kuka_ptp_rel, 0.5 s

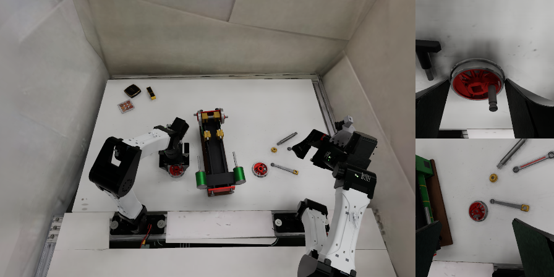R joints -24 36 50 -55 -29 10, 195 -299 227, 80 18 -58, -13 -89 -45, 95. L joints -28 97 53 -40 -3 -28, 234 179 19, 13 -1 -99, 3 -100 1, 73. Camera -178 44 953, 51 0 -86, -1 -100 0

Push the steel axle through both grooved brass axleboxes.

R: PTP_REL {A1 2.47, A2 3.87, A3 0.09, A4 2.45, A5 5.57, A6 3.66}
R: GRIP(54.8)
L: PTP_REL {A1 0.24, A2 -1.52, A3 2.13, A4 -3.35, A5 0.12, A6 0.10}
L: GRIP(51.2)
